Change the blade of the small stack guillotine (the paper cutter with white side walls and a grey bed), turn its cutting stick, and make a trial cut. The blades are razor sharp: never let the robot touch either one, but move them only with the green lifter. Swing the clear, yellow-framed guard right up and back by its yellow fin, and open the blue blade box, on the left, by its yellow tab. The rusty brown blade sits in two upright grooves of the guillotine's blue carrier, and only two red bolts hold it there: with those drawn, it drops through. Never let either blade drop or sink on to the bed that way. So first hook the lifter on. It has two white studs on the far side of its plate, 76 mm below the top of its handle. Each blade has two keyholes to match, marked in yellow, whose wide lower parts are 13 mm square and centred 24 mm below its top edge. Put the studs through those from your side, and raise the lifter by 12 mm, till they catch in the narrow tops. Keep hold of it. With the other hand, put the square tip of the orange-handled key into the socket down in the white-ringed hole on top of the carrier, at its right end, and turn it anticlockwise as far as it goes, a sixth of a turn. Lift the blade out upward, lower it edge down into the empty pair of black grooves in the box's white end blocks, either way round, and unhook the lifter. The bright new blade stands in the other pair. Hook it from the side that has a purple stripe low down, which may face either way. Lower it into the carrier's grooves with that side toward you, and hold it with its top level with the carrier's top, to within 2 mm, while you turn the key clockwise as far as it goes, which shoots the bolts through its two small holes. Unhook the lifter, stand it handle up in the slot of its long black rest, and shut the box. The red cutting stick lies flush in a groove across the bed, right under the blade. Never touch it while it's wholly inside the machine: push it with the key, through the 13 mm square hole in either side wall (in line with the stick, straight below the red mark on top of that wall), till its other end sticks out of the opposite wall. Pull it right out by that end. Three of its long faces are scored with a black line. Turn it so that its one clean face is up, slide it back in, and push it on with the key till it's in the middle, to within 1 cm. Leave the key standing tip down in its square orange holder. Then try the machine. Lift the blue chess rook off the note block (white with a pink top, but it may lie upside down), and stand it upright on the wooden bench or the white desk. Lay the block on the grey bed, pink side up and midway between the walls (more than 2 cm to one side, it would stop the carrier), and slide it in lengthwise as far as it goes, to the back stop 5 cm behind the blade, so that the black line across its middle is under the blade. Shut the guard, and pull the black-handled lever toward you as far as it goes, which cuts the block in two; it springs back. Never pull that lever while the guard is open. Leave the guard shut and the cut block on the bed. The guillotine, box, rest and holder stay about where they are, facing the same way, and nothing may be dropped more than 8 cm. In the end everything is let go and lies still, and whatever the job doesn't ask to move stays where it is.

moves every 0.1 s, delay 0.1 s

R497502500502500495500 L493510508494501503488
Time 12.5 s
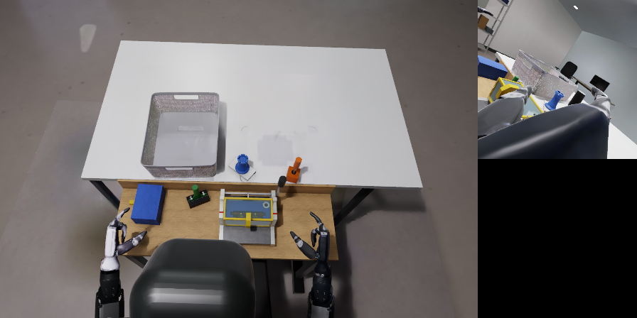C562 R551744323423479560560445558077e557770222 L422742323584494554452446569078e409770224

R493503499504499489500 L487519516489502506488
R494503499503499490500 L486517516490501507494
R496503499503500490500 L486515517491502507489
R494503499504500489500 L485520519488502507489
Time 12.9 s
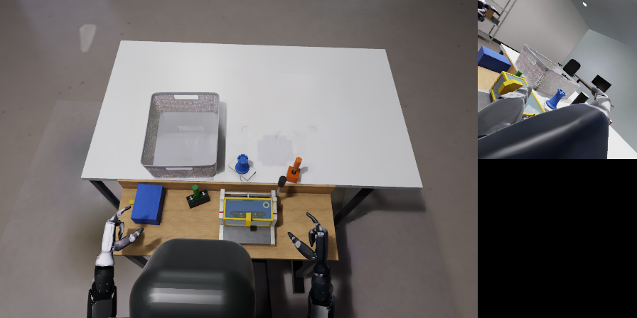C562 R548745323421484559554438556077e559769222 L418749328585507552457452576066e403769226

R498503498503499489500e552480502 L487516517490502506495
R501503498503499485494e544481505 L487515517491502506489
R497504499505499482494 L485519520489502507488
R496503499504498486500 L487516517490502506494
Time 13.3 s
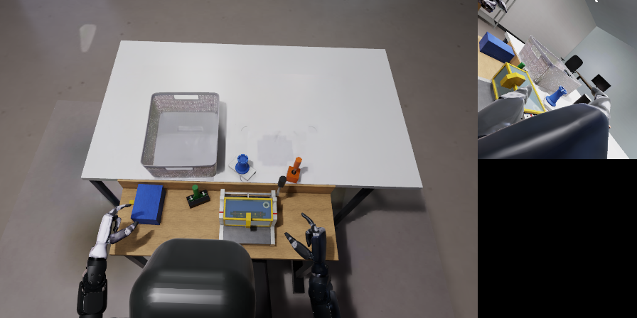C562 R545746322419496558541426553075e573764223 L411759336584525548463462585047e394766232

R495503500504499487500 L488515517490502507489
R492504498505499485500e521489507 L487520520488503508489
R493502499505499489500e524487508 L488516517491502507495
R496502499505499487494 L487514519491502507489
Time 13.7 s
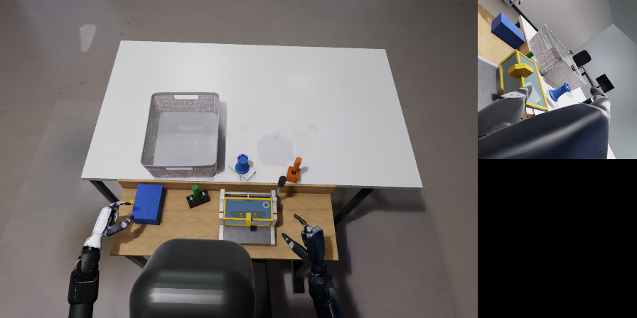C562 R541748322418505557530418550075e578762224 L407765342583538541468471590036e388763238

R495503500506499484494 L486520521488502507489
R494503499504499487500e518489508 L488516518490502506495
R494502499504500488500e521486509 L488514519491502507489
R493502499506499484500 L487519521489502508489
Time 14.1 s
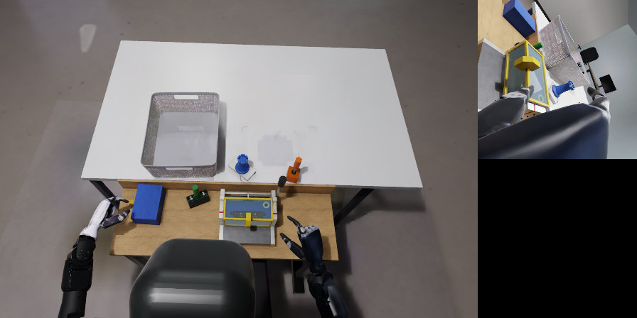C562 R539750322420517558515412546070e583759227 L402773348580551532473482595022e382759246

R496500499505499487500 L488515519491502506495
R494501499505499488495 L488514520491502506489
R491504498505499485495e518486511 L486519522488503508488
R492504499504499488500e520484512 L489515520490502507500
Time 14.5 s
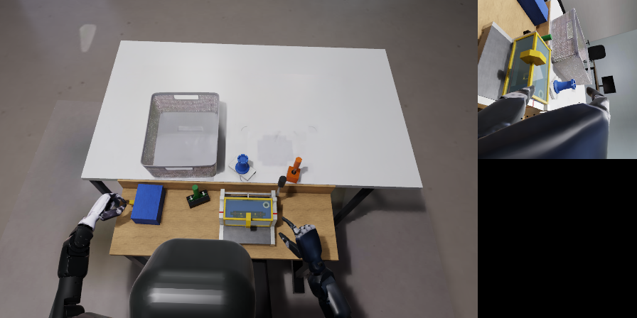C562 R536751322424528559498408540066e587756229 L397782354575562521477495597001e379756255

R495500499506498485500 L495502514497501503500
R494501500507498481500 L500497506
R489504498506498480495 L502499502
R489505498507499481495 L502500500
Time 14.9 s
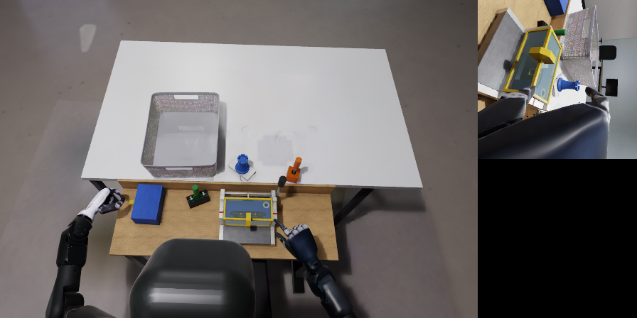C562 R532753322431540560477409534064e592753232 L394784359573567517478500597000e378753262

R488504497507499482495 L503499500
R488505498506498482500 L503499500
R488504498506498481500e505496509 L502500500
R488504498507499481500
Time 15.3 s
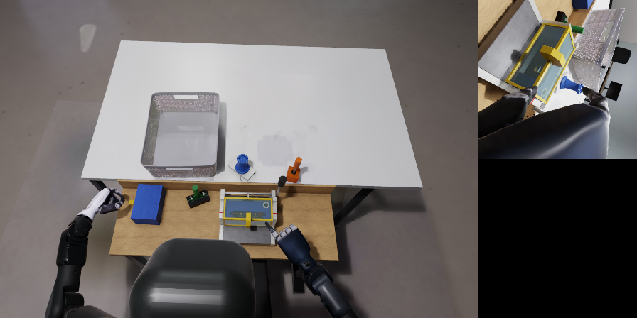C562 R528755322443552563453416526059e593752234 L394784359572567517478500597000e378753262

R488502498507498481494
R487503498507498481494
R487503498507498481495
R487503498507498482500
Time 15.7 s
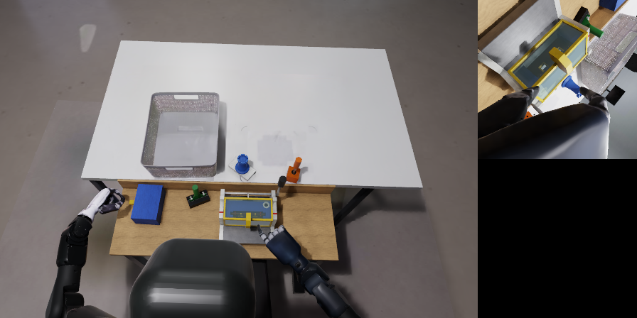C562 R522758322460562568428433519052e593752238 L394784359572567517478500597000e378753262

R487503498507498482500
R486503498507498482500
R486503498507498482494
R485503498507498482494
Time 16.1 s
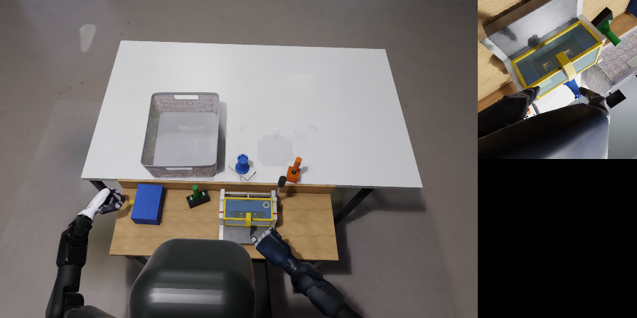C562 R519760321475564573414451514050e593753242 L394784359572567517478500597000e378753262

R485502498507498482495
R484502498507498483500
R489499499505498490500e501497521
R489500499504498491500e503494524
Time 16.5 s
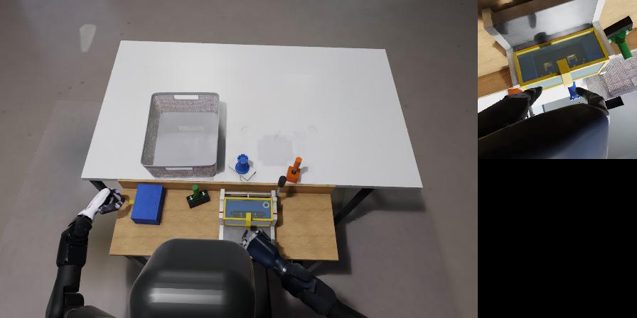C562 R514762320489563577404472510044e590755248 L394784359572567517478500597000e378753262

R494500502506499488500
R493499502506499488500
R494499500503499493500e502494520
R493500499502498494495e502492523
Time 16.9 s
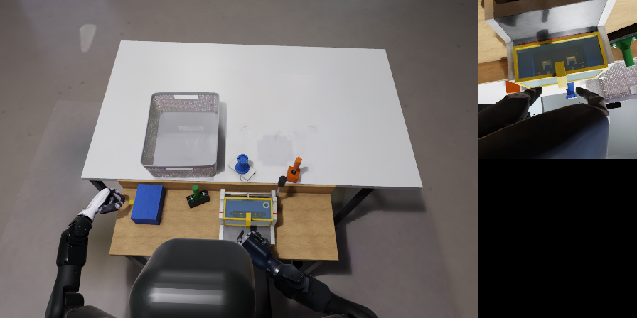C562 R511763320498561580401485508044e590755255 L394784359572567517478500597000e378753262

R496499503505499491495
R496500503506499489500
R493502499503498491500e496495523
R494500499502499495500e499494519
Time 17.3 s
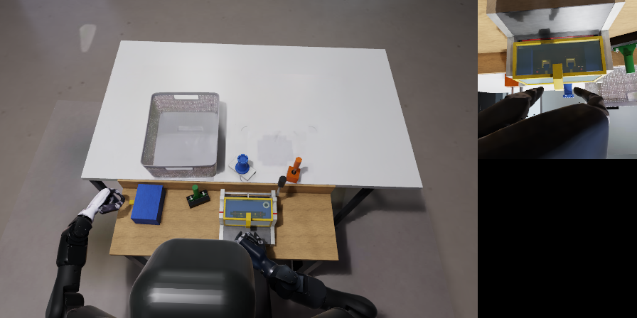C562 R509764320504558582400497507039e589754261 L394784359572567517478500597000e378753262

R499495504503499498500
R501496503
hold
hold
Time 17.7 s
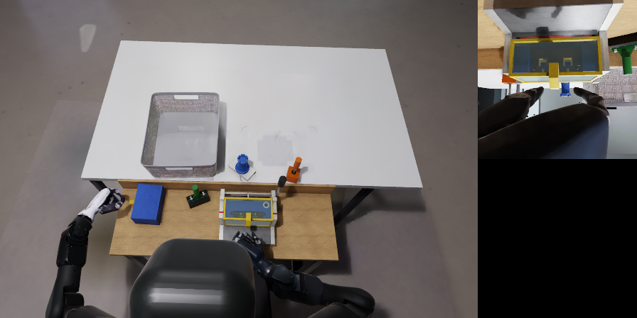C562 R508763321505556583400499507039e588753266 L394784359572567517478500597000e378753262

hold
R501508499503500500485 L493511503
R503515500507500500485 L486523505
R505525499507500499481e505502484 L486529505
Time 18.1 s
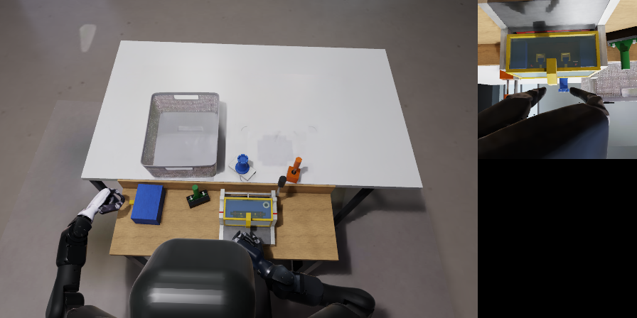C562 R507763321503551586400498505027e588753265 L393786359573567516479499598000e378753263

R507529498506501498487e504502484 L494527505
R507531504505501498487 L503522504
R505533507503501499495 L507518503
R504525505 L507511501
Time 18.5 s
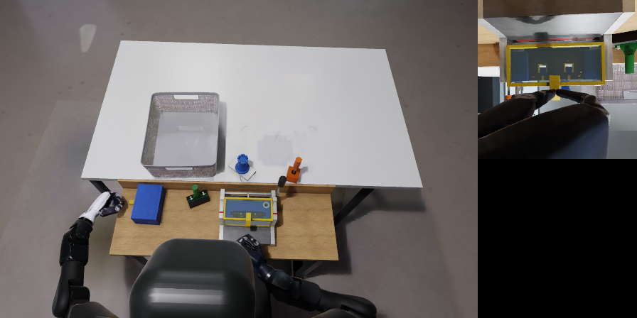C562 R509773323505541591400499506000e589754260 L391797360572567516478500598000e381754267

R501515508 L509506501
R499509512 L510504501
R499508515 L511505500
R500503511 L507504500
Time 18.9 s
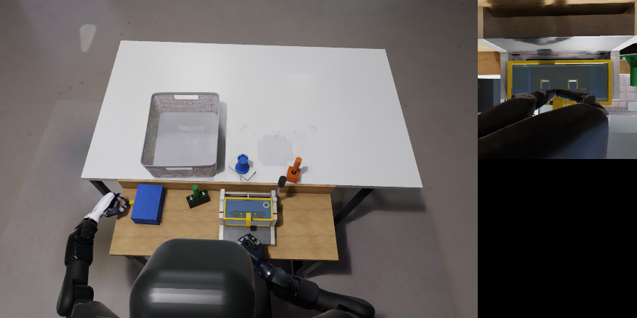C562 R510779325505542590400500506000e588755260 L394798360573567517478499598000e383756268

R499500509 L506503499
R499499509 L505502499
R499499510 L506501499
R499498510 L506502499
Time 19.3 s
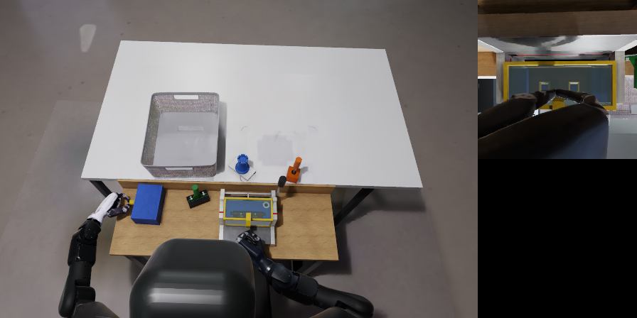C562 R510779329505542590400500506000e587755262 L396799360573567517478500598000e384757267

R499499509 L506501500
R499499509 L506501500e498499497
R499499507 L504501500e497498498
R500499505 L502501499
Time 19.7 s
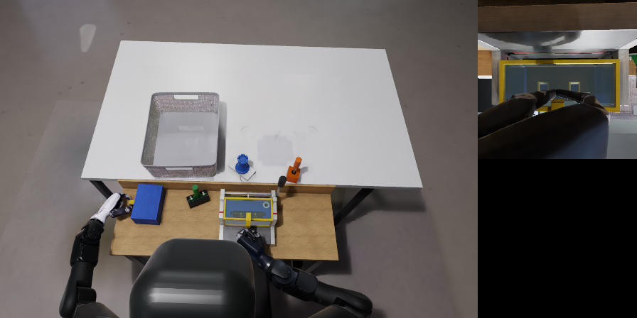C562 R510779332505542590400500506000e587754264 L399799360573567516478500598000e384757267

R500499502
L498500500
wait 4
R499490500496501500500 L501493500
R499479499492502500500 L502488500
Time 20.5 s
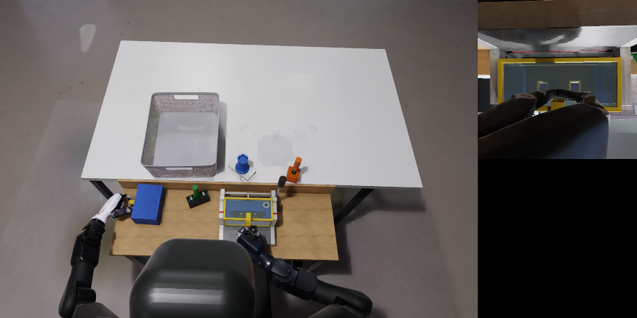C562 R510779332506544590400500507000e587754265 L399799360572567516478500598000e384757266

R499470500492502500500 L503485500500501501500
R498467502494502501500 L504483500
R498468505495502502500 L505482500501502500500
R498469507495502502500 L506482500501503500500
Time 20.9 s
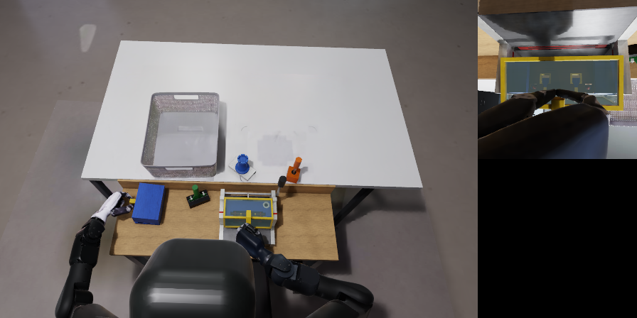C562 R510773331510558581401501511000e588751270 L401795360572568515479501598000e382756265

R498471509496501502500 L506483500
R498471511497501502500e501479532 L506483500
R498473513497502501500e501475534 L508484501501502500500
R499471516498502501500 L509484501
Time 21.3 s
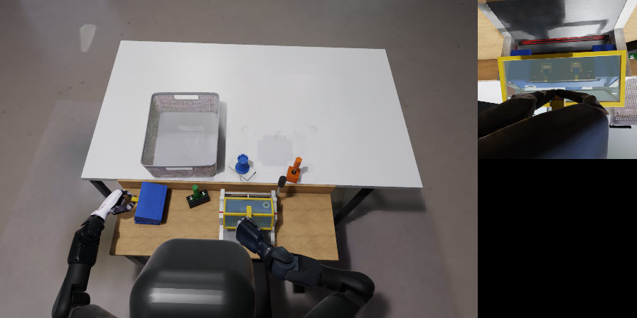C562 R510766332511569572401501514000e588746279 L404788359572568513481501598000e381755264

R499471518499502501500 L510484501500502500500
R500473518498502501500 L511484500
R500476519497503501500e499474527 L512485500501503500500
R500476520497503501500e499472527 L513486501501503500500
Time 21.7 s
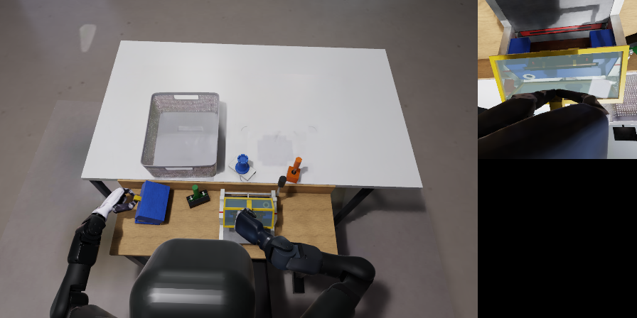C562 R509760336511574566401501516000e587740287 L407784359572568512483501598000e380755263

R501476523497503501500 L513487501
R501476525496503502500 L514487501501502500500
R501479528495504502500 L516488501502503500500
R502481530494505501500 L516489501501503500500
